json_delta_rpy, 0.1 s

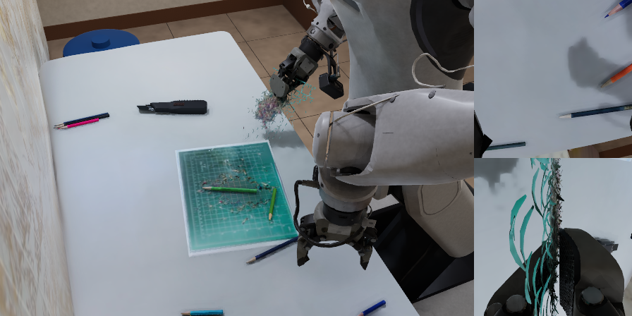R 113 -223 105, 69 10 -72, 71 12 69, 3. L 249 271 135, 0 0 -100, -85 53 0, 90. Camera 585 687 814, -28 -69 -67, -93 37 0

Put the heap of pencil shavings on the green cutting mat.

{"right": {"position": {"x": 6.5, "y": 7.8, "z": -0.8}, "rotation": {"roll": -0.3, "pitch": 0.2, "yaw": 2.1}, "grip": 0.00}, "left": {"grip": 0.75}}
